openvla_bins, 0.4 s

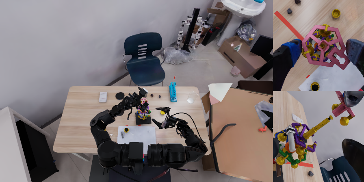R 122 159 1098, -91 -35 22, 27 -90 -35, 79. L 49 72 1072, 48 2 88, 69 60 -40, 59. Camera 1249, -2 -53 -85

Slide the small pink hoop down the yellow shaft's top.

128 128 128 128 128 128 224 128 130 133 126 126 127 51
